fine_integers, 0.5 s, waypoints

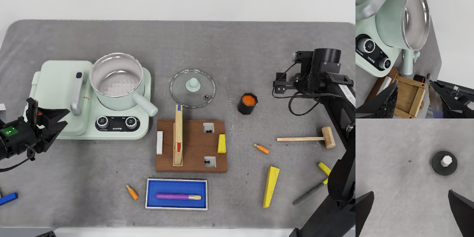R 496 -365 105, 56 -1 -83, -1 -100 0, 84. L 298 267 242, 67 -55 -50, 39 -31 87, 32. Camera 8 12 849, 44 -2 -90, 1 -100 3
49650,-36474,10480,29968,-156,9190,8386,29832,26736,24182,19287,9156,5232,3162

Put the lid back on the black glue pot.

53690,-43278,6564,29801,209,9776,8462,29834,26737,24164,19297,9162,5242,3172
